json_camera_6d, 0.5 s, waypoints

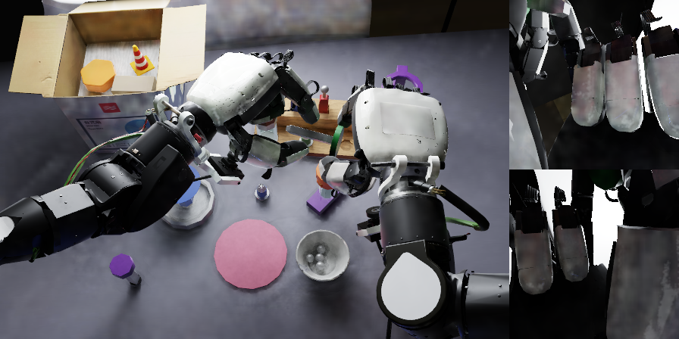R 100 -33 642, -70 -19 69, -33 94 -8, 36, tips 40 101 69, 43 40 74, 22 73 5, 37 71 -9, 48 71 -25. L 62 -45 652, 95 31 1, 31 -95 10, 23, tips 45 -95 69, 44 -45 72, 22 -72 11, 34 -72 -3, 47 -70 -18. Camera 712, -8 -47 -88
{"right": {"position": [0.100, -0.033, 0.642], "rotation": [0.631, 0.284, 0.721, -0.330, 0.940, -0.082], "gripper": 0.036, "thumb": [0.040, 0.101, 0.069], "index": [0.043, 0.040, 0.074], "middle": [0.022, 0.073, 0.005], "ring": [0.037, 0.071, -0.009], "little": [0.048, 0.071, -0.025]}, "left": {"position": [0.062, -0.045, 0.652], "rotation": [-0.043, 0.088, 0.995, 0.311, -0.946, 0.097], "gripper": 0.023, "thumb": [0.045, -0.095, 0.069], "index": [0.044, -0.045, 0.072], "middle": [0.022, -0.072, 0.011], "ring": [0.034, -0.072, -0.003], "little": [0.047, -0.070, -0.018]}}

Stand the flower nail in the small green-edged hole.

{"right": {"position": [0.100, -0.034, 0.642], "rotation": [0.632, 0.283, 0.722, -0.332, 0.940, -0.079], "gripper": 0.023, "thumb": [0.040, 0.102, 0.069], "index": [0.043, 0.040, 0.074], "middle": [0.022, 0.073, 0.005], "ring": [0.037, 0.071, -0.009], "little": [0.048, 0.071, -0.025]}, "left": {"position": [0.064, -0.044, 0.654], "rotation": [-0.045, 0.097, 0.994, 0.307, -0.946, 0.106], "gripper": 0.000, "thumb": [0.045, -0.087, 0.067], "index": [0.044, -0.052, 0.070], "middle": [0.022, -0.072, 0.011], "ring": [0.034, -0.072, -0.003], "little": [0.047, -0.070, -0.018]}}
